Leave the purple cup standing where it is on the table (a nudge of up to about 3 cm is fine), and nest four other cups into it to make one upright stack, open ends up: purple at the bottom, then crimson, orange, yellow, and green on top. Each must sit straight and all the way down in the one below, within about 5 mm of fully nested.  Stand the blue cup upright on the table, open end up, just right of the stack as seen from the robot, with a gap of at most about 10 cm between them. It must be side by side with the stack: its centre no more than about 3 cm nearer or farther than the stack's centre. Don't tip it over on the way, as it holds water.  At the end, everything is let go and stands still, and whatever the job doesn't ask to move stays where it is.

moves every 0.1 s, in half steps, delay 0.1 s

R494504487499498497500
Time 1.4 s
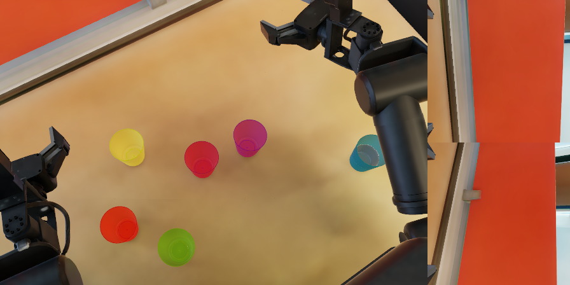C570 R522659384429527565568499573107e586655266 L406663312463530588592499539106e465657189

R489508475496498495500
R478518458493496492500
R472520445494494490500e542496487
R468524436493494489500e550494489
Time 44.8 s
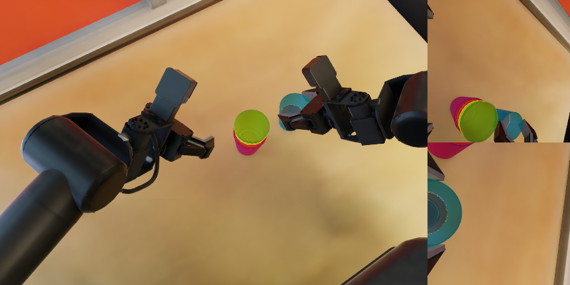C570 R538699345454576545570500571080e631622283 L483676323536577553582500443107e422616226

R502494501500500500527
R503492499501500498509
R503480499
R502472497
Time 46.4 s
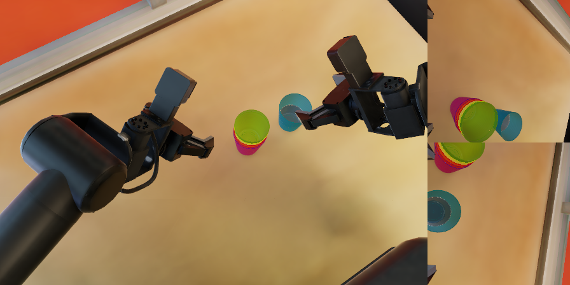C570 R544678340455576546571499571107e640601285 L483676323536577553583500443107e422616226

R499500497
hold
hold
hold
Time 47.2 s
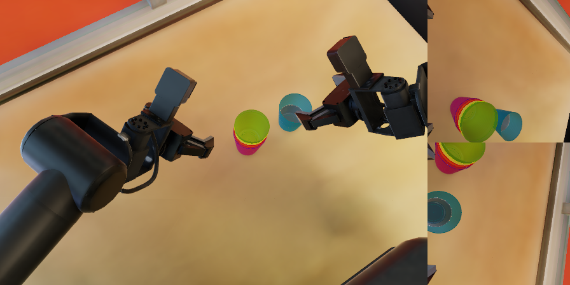C570 R544678340455576546571499571107e640601285 L483676323536577553583500443107e422616226

hold
hold
hold
hold
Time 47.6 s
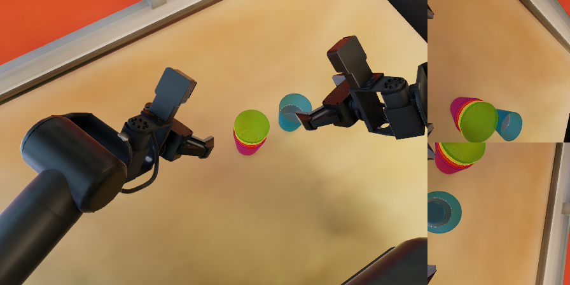C570 R544678340455576546571499571107e640601285 L483676323536577553583500443107e422616226

done
